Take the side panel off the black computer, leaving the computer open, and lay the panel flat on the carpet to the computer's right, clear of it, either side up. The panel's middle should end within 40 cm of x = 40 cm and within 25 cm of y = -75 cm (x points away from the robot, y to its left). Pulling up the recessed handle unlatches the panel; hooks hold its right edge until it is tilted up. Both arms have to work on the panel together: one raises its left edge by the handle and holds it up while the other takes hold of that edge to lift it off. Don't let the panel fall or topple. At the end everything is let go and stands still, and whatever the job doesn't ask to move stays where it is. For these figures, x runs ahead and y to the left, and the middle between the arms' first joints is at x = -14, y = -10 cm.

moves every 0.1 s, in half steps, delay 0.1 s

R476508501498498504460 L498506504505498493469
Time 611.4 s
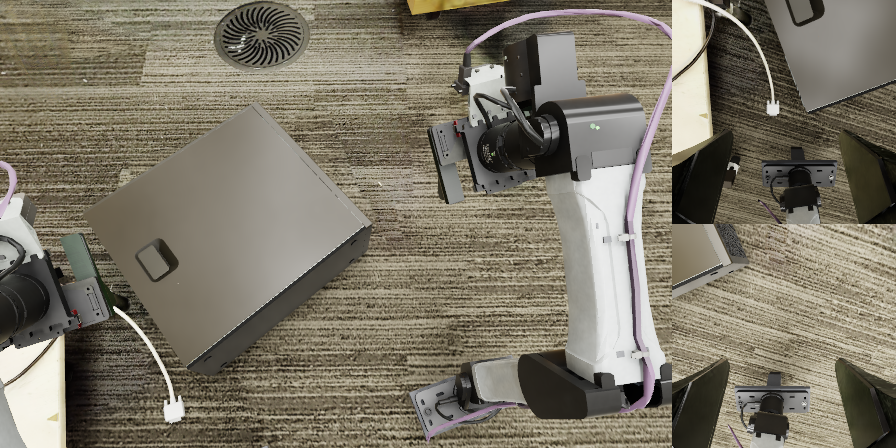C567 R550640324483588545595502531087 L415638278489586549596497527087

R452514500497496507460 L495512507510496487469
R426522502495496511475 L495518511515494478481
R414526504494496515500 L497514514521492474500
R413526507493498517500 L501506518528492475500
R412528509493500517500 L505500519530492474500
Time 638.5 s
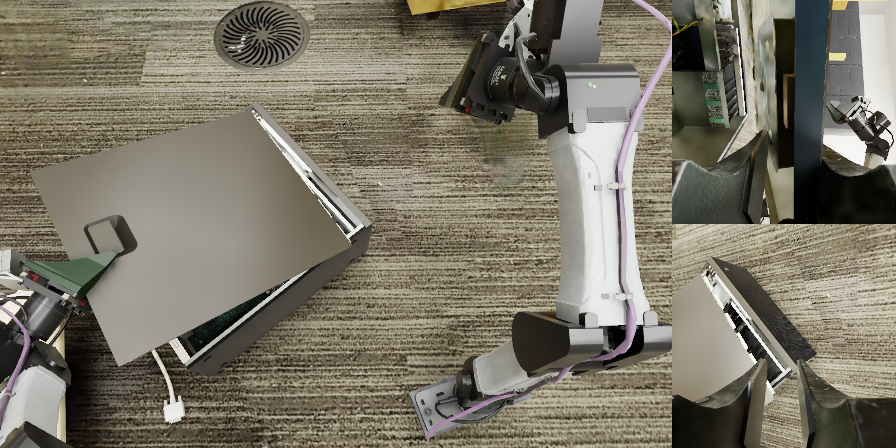C567 R547632354474566570590542494025 L413664305542503591506400500029

R568456461509518482500 L494510504
R561460452508516481500 L494510504
R561466441504518480500 L494508504
R574470431500522478500 L494508504
R561472441501520481500 L497508503
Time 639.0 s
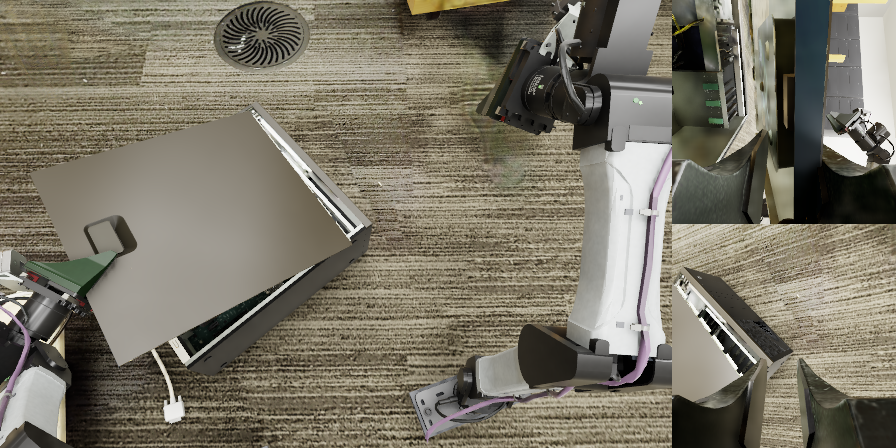C567 R560628346488567573593534484025 L413664305541503591506400501029

R558478437498518480500 L497506503
R560480432496518479500 L497506501
R572480424494522478500 L499504502
R560476434497520481500 L499504502
R557474430499520480500 L500504500
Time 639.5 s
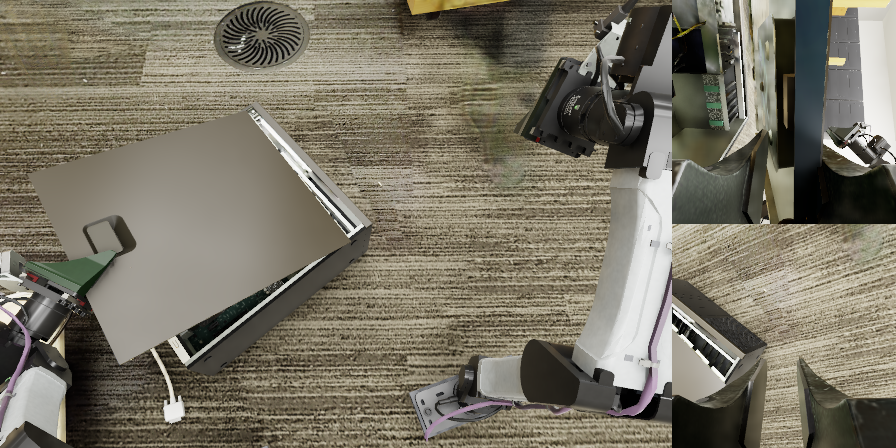C567 R571627336501571570593525473025 L412665305540504591506400501029

R560474427498520478500 L500504500
R570476419495522476500 L500504500
R556480432496518479500
R553482433496518479500
R551482434495516481500
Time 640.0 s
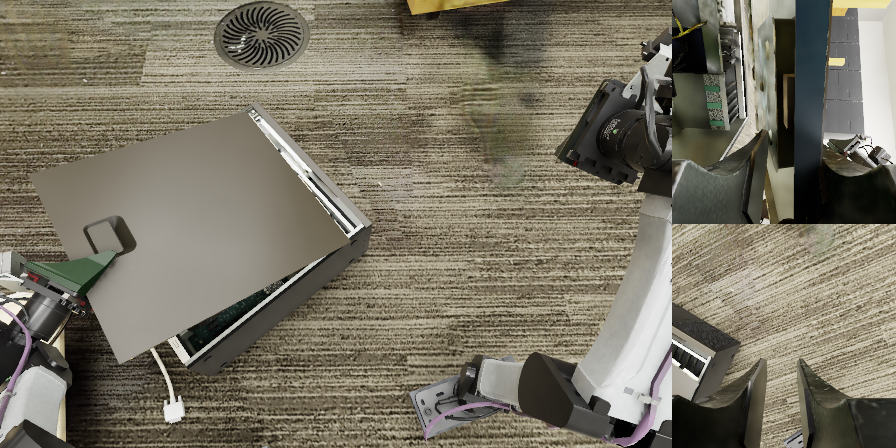C567 R581625326515573567592516463025 L412665305540504591505400502029

R553482433495518481500
R547482437495516481500
R533480451498512484500
R529480456500510485500
R525480460500510485500
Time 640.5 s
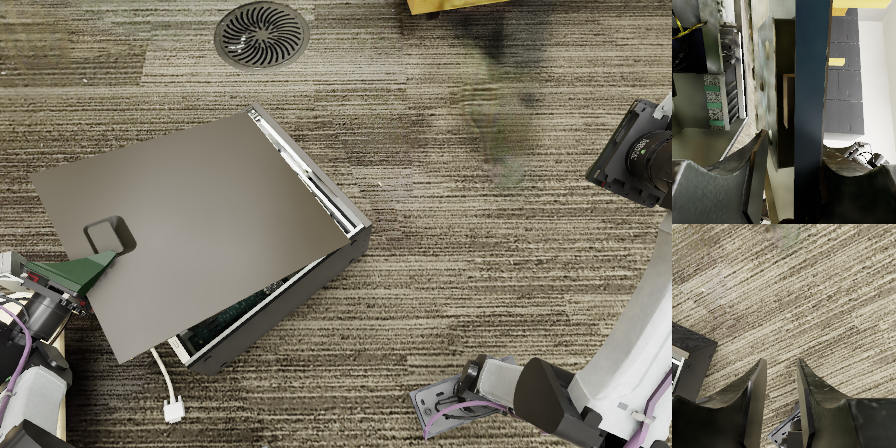C567 R589625318524574563589509456025 L412665305540504591505400502029

R522480462500510485500
R519482465501508487500
R520482467501510487500
R520482467500510489500
R517484468500508489500
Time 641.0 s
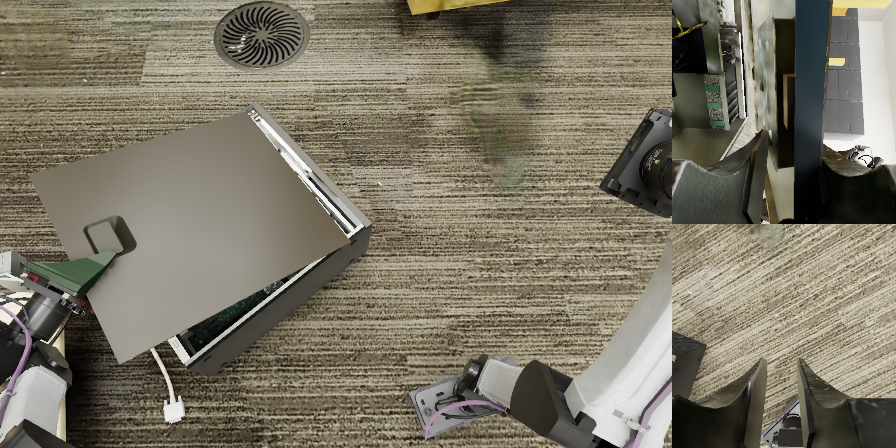C567 R593624315529573561588505453025 L412665305540504591505400502029

R515484469500508489500
R510482476502506490500
R504482480501506492500
R504484480501506492500
R505484483501506492500
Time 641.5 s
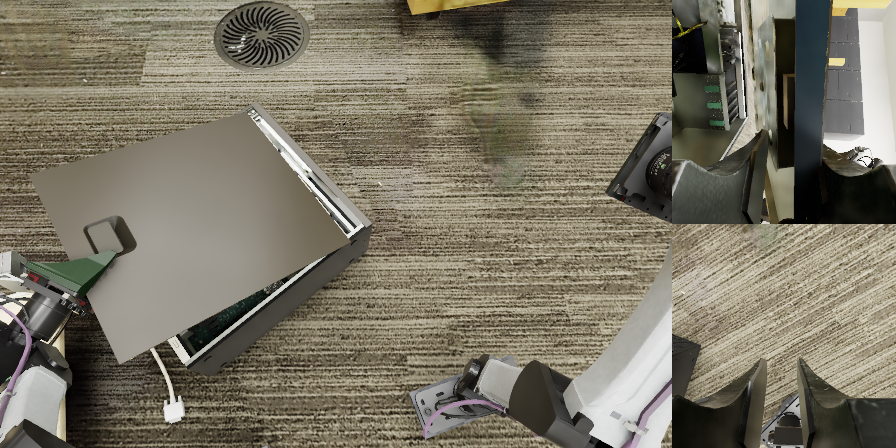C567 R594624313530574560588503452025 L412665305540504591505400502029

R505484483503506493500
R504484484503504493500
R501488487502502494500
R502494494
hold
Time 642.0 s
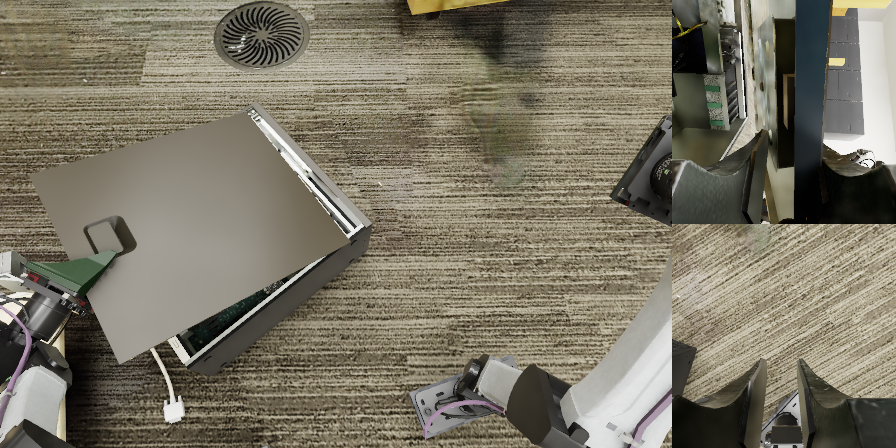C567 R594621311534572561587501450025 L412665305540504591505400502029

R501504503
R501504503
R501504503
R501504503
R501504503
R500504504
R500504504
R500502504
R500502504
R500502504 L506490502
R499502502 L512478503
L526460504
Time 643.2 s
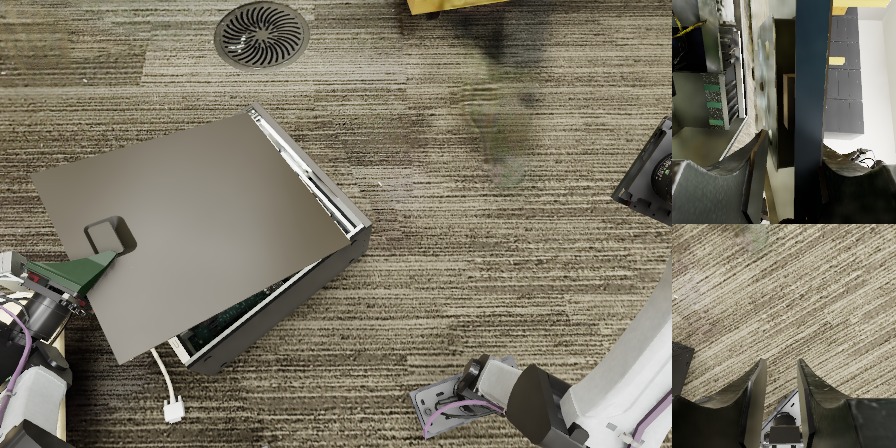C567 R595622311535572560587500450025 L412665305541504591505400502029

L540444508
L565426510504500502490
L587416514
L601426513506500500470
L600440515505498498469
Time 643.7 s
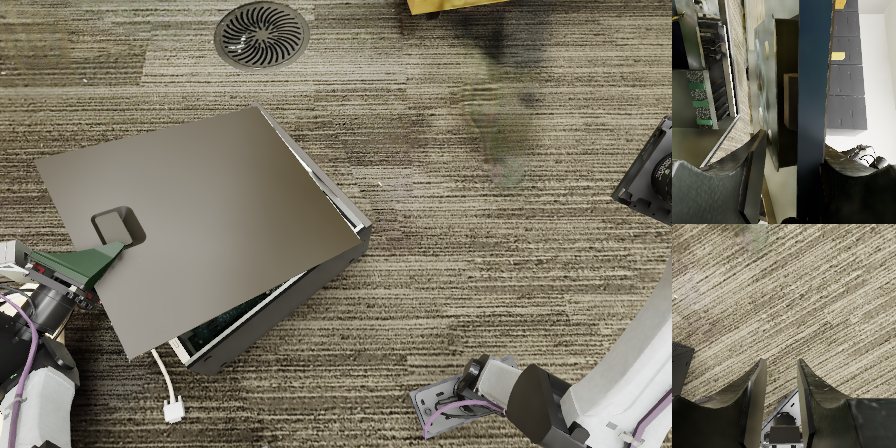C567 R595622311535572560587500450025 L423656306544502590508400498032

L586452516506494496468
L575454522509488499468
L565448527512482503490
L559438531519478508490
L557432534520476510490
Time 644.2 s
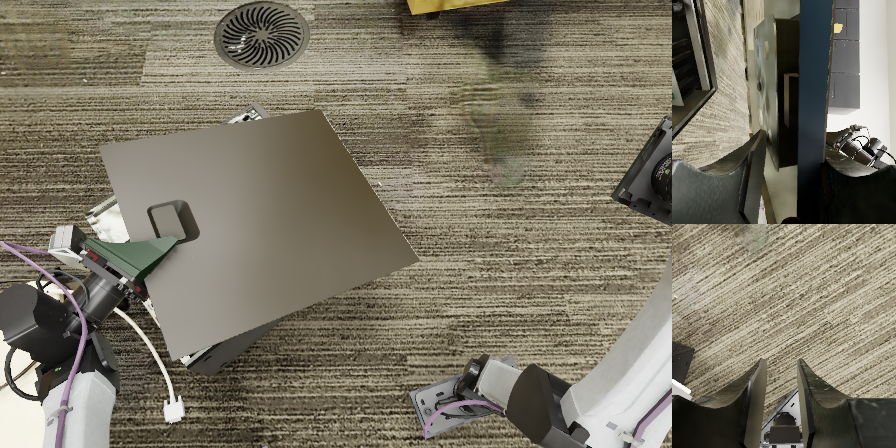C567 R595622311535572560587500450025 L444652307553502585503400500032

L559430535521476511490
L562430534521474511490
L562432534519474512490
L559428535520472515490
L556422538524472516490
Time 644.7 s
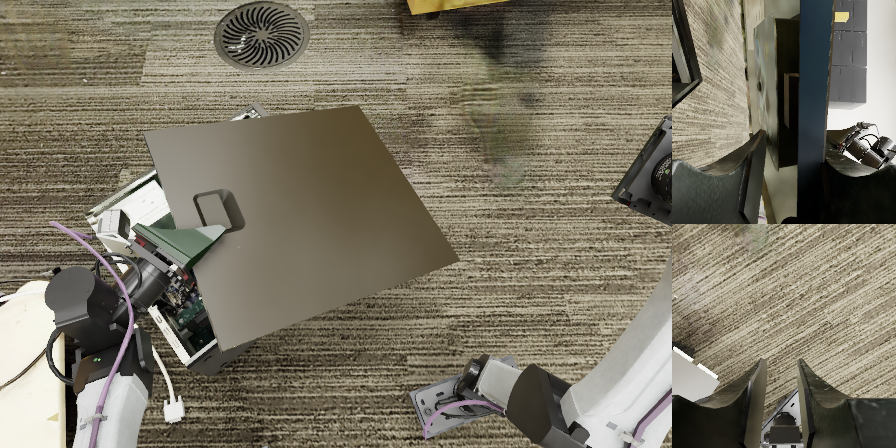C567 R595622311535572560587500450025 L463651309556506583505400505032

L527414535531472519490
L525394538538472522490
L535370542548474526490
L519352544557474525490
L504342536563480521490
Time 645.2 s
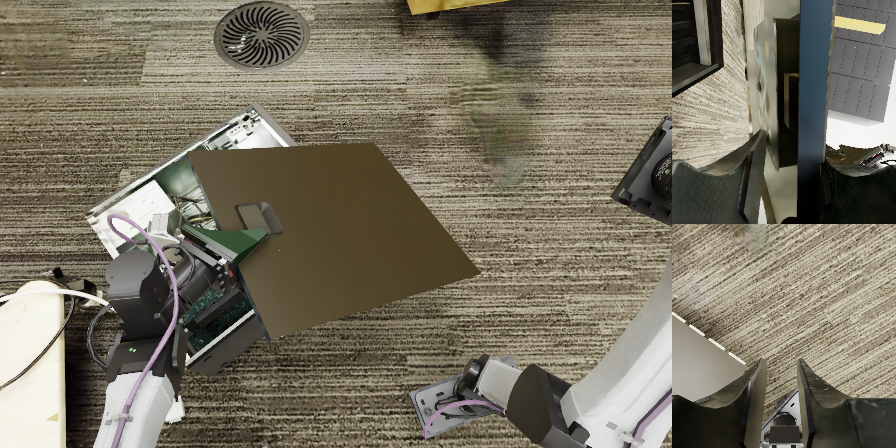C567 R595622311535572560587500450025 L474659311551524582512403521032

L490338530566484514490
L487336527568486513490
L487332527571488512490
L489326528573490513490
L492328525572492510490
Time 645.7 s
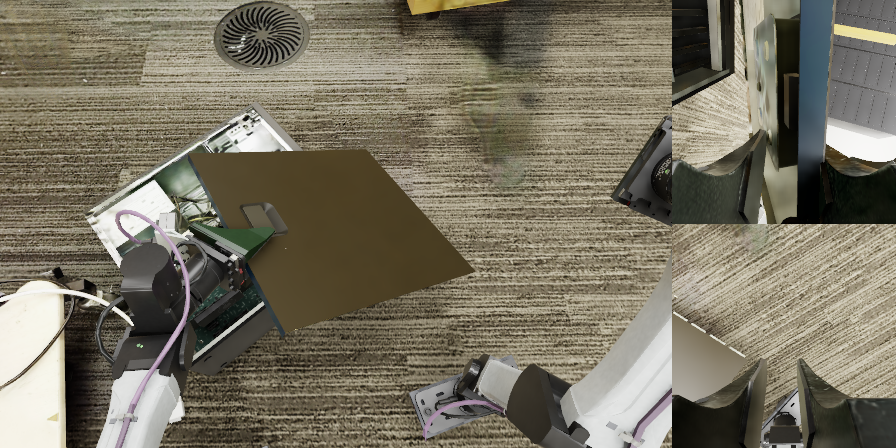C567 R595622311535572560587500450025 L474659312547527584515404523032

L494338519568494508490
L528360522557498508490
L535396521546500508490
L558422528535502510490
L568442530528500511490
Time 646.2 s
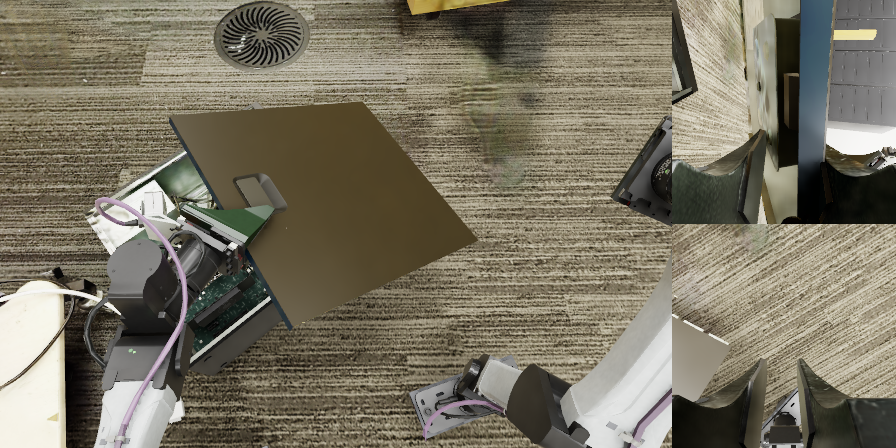C567 R595622311535572560587500450025 L478643313547515587519402506032

L572448540523494514490
L546456545521490511490
L542464556520486510490
L544470566518484509490
L553472576517480511490
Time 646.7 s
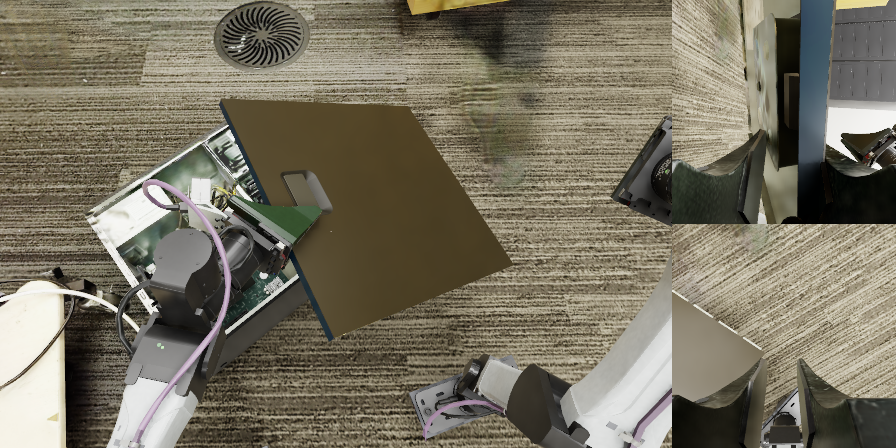C567 R595622311535572560587500450025 L494639312553519583527404505032

L538472572520480508490
L545472564522482505490
L554468563525484502490
L571460568526486500490
L555452566529488497490
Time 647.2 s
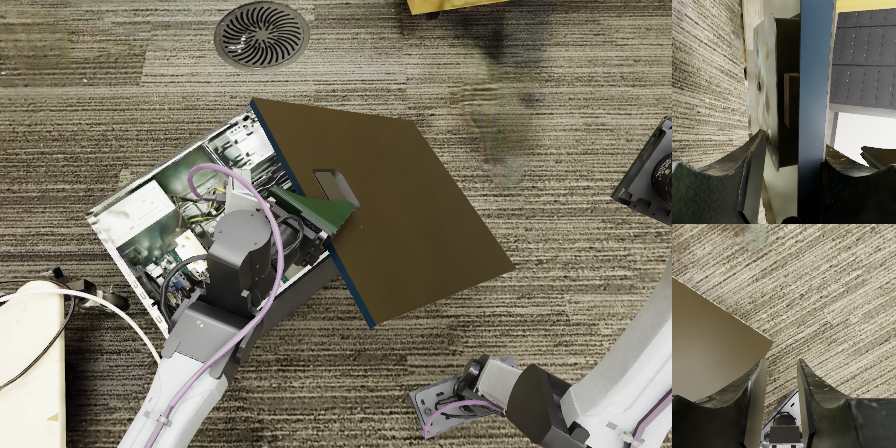C567 R595622311535572560587500450025 L506643315549530582536407512032

L558448563531488493490
L563446563532486491490
L578448569532484491490
L561448568531484489490
L564450565529486486490
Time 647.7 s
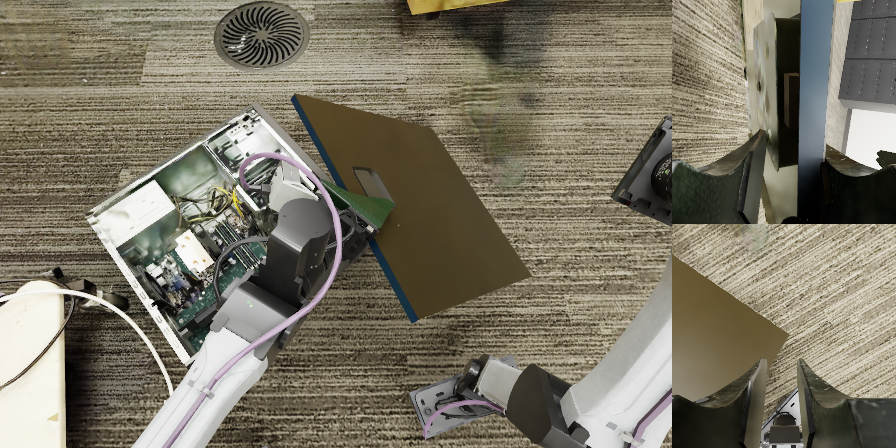C567 R595622311535572560587500450025 L520645317550533580541410512032

L568452567528484484490
L581452572528482484490
L563448567529482482490
L567448564528482479490
L571448564528482479490
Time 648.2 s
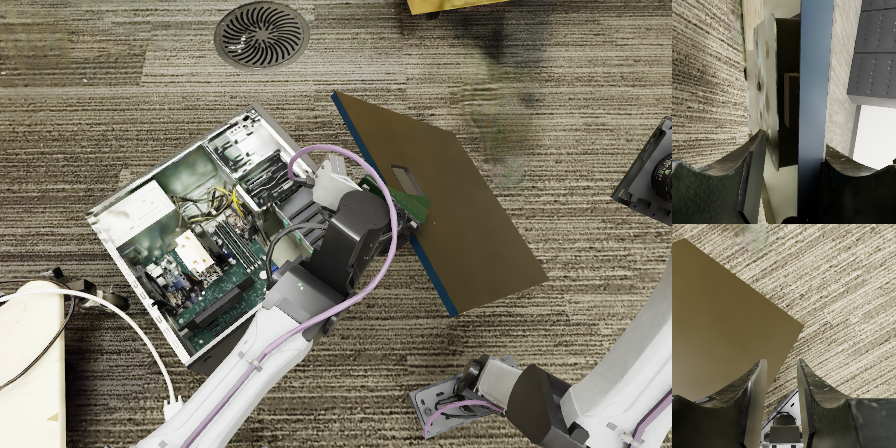C567 R595622311535572560587500450025 L533648318551536578544411513032

L586450570528482479490
L565446568529480477490
L565450563527480476490
L570454561527480476490
L585456567527480476490
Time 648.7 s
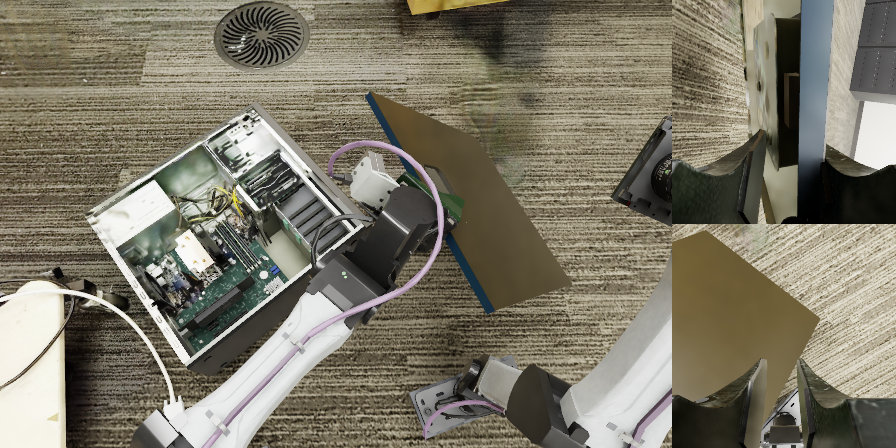C567 R595622311535572560587500450025 L547650320551538577545412513032

L593460568528480475490
L594462565528480475490
L592464561526480474490
L592464560526480474490
L590466561524478473490
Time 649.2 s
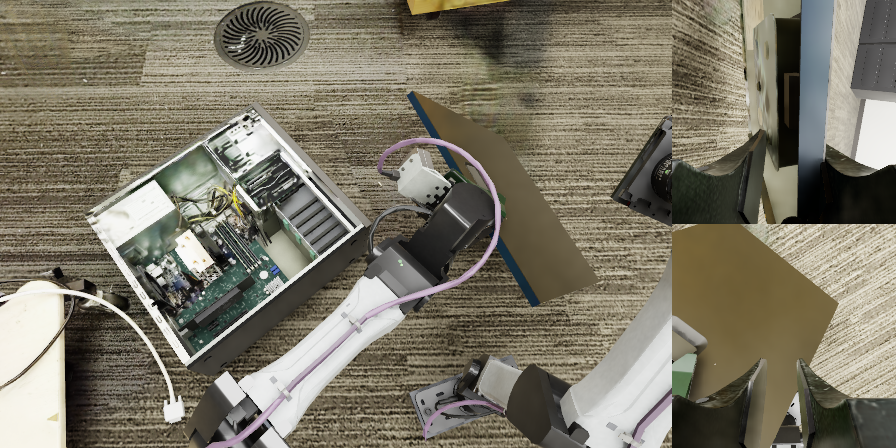C567 R595622311535572560587500450025 L565655323553538576545412512032

L583464562524476473490
L576474563524476473490
L571482564525474476490
L552480563525474476490
L543496563524474478490
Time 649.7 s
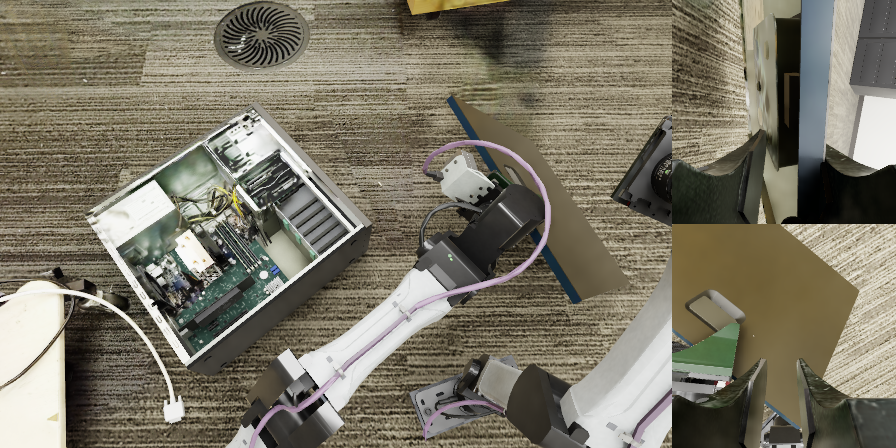C567 R595622311535572560587500450025 L582660326554537575544411512032

L536510565522474479490
L526498563524474478490
L517510559524474478490
L510518554524476479490
L509502551525476476490
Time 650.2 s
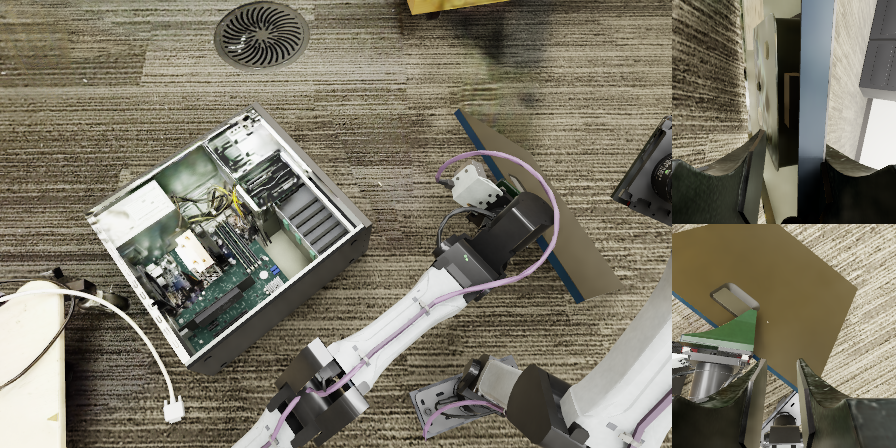C567 R595622311535572560587500450025 L585672327552542575547413516032

L503518546524476478490
L496538542524476478490
L491542537523478481490
L476552527519478486490
L468546519515480489472
